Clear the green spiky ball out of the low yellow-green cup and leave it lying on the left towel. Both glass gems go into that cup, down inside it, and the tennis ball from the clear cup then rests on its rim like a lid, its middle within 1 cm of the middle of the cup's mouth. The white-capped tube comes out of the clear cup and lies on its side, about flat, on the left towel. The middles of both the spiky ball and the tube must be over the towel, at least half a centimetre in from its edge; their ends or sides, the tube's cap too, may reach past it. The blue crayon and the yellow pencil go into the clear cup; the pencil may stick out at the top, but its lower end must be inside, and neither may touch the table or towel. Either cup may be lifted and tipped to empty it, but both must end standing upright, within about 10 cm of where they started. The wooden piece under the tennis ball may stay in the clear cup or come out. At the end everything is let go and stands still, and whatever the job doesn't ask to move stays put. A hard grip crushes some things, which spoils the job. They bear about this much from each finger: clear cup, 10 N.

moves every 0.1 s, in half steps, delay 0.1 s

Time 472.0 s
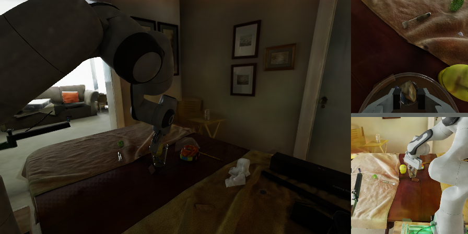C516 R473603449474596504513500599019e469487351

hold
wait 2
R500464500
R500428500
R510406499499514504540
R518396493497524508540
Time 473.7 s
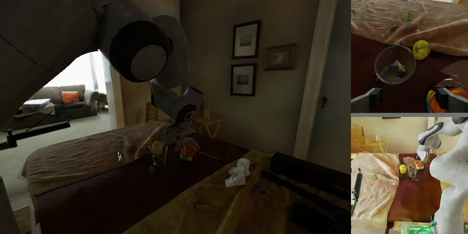C516 R497589447464589526557499582076e474486339

R568530523506536514500
R578532522508538514500
R583534522510542516500
R568530523510534513500
R576534520510538513500
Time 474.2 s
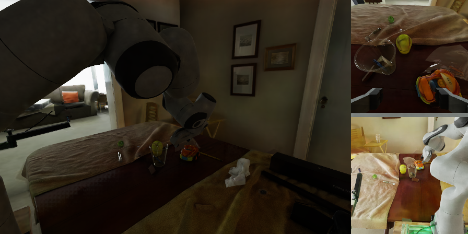C516 R510592448465585540573498568076e478493336

R582536520511542514500
R566530522510534513500
R576532520513536513500
R583534522514540514500
R569530522511534511500
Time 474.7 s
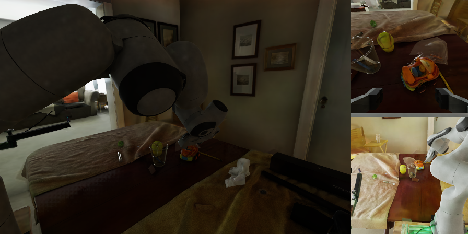C516 R523595448471580552586498551076e481500335

R576532520514538511500
R583532522515542513500
R568528523514536511500
R575530522517538511500
R583532522518540510500
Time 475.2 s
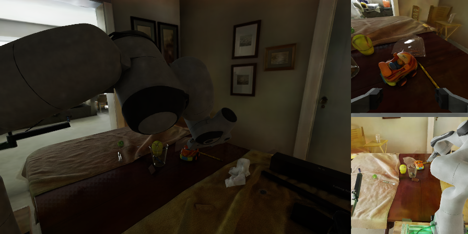C516 R536598449480575563595498532076e483508334

R568530520515534510500
R569534519515534510500
R565534520514532509500
R565532520514532509500
R555530522513526507500
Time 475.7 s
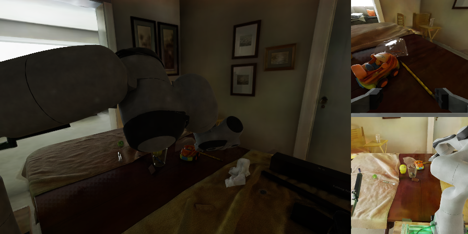C516 R548601449492568572599498513076e484516334

R541536524508520506500
R528538528507516504500
R521540530504512504500
R517538531504512504500
R517536528504510504500
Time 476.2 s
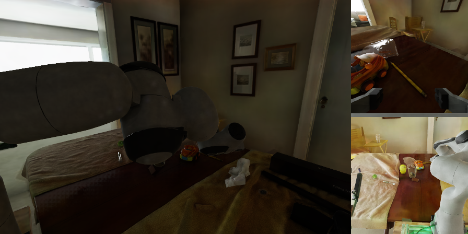C516 R552604451496566575600498506076e483522336

R515534527504510504500
R515534524504510504500
R513532521503508503500e483538539
R511528517501508504500e484530535
R510524516
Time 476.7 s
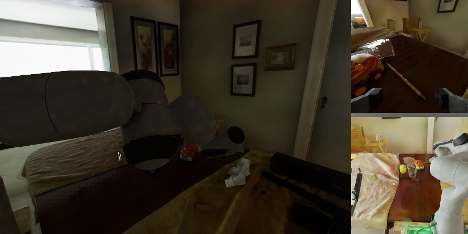C516 R554607453498564577600500502076e482526339

R508520514
R507518513
R504518510
R504520510
R506518509
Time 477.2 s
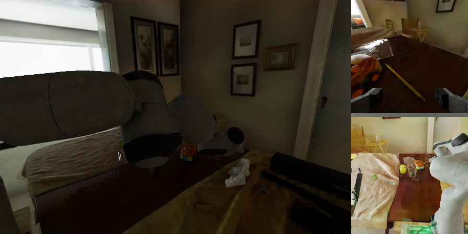C516 R554608454499564577600500501076e482527341

R507514507
R510510504
R508510503
R508508503
R507510504
R507510504
R507510504
R507510504
R507510504
R507508504
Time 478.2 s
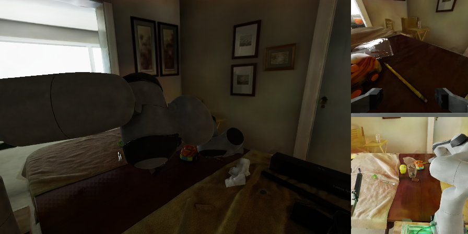C516 R554609454499564577600500501076e481528342

R506506503
R504502501
hold
hold
hold
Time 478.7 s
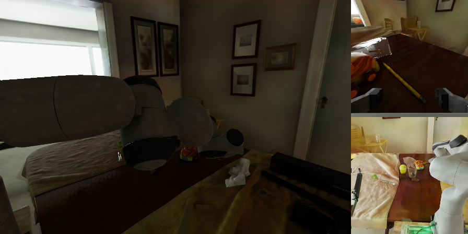C516 R555610455499564577600500501076e481529343

hold
hold
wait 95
R494516511499494499500
R490526521497490500500
R490530524497490500500
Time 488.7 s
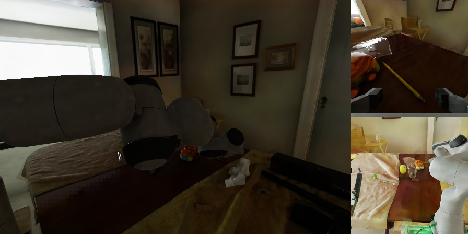C516 R554610455498565576600500502076e480529343

R496538527496492499500
R503540528497494497500
R505542525497494497500
R508540523
R511538517
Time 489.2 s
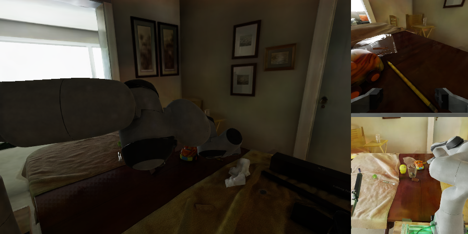C516 R551613458493567574600501508076e478532347

R511538511
R513538507e466548542
R511538506e464546541
R511528506
R508514511
